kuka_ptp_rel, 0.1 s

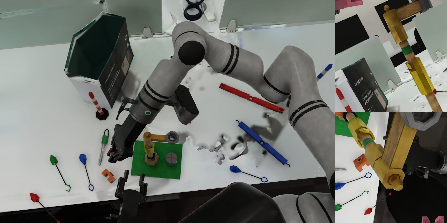R joints 64 93 -102 -75 95 83 -195, 329 61 308, -10 70 -71, -88 26 39, 14. L joints 25 -129 103 62 55 60 -10, 294 49 120, 74 -66 -9, -62 -63 -46, 44. Camera 124 49 1017, 30 -20 -93, -57 -82 0

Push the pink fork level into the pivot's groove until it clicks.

R: PTP_REL {A1 1.12, A2 -0.27, A3 -1.00, A4 -1.39, A5 -1.78, A6 -0.13, A7 -0.34}
R: GRIP(0.0)
L: PTP_REL {A1 2.22, A2 0.20, A3 3.74, A4 4.31, A5 1.95, A6 -5.98, A7 -5.38}
L: GRIP(45.3)
